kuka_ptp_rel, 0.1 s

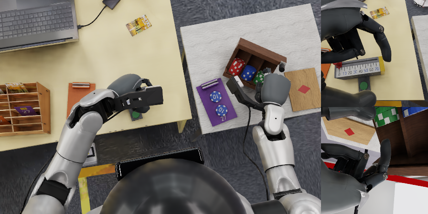R joints 4 -15 -1 -82 69 -17 19, 375 -418 94, 50 -19 -85, 72 -46 52, 30, tips 47 110 107, 42 142 122, 16 103 60, 2 115 66, -20 114 63. L joints -30 -3 -36 -85 -23 -45 27, 355 -30 218, -42 -43 -80, -86 46 21, 45, tips 57 -102 112, 46 -160 112, 21 -111 51, 1 -118 56, -19 -119 55. Camera 153 -28 1260, 16 -3 -99, -19 -98 0

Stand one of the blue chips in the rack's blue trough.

R: PTP_REL {A1 1.27, A2 0.14, A3 1.75, A4 -4.27, A5 -0.76, A6 7.32, A7 1.03}
R: GRIP(55.3)
R: SET_thumb({thumb_x 0.0, thumb_y -1.4, thumb_z 1.0})
R: SET_index({index_x 0.1, index_y 1.5, index_z 0.2})
L: GRIP(49.1)
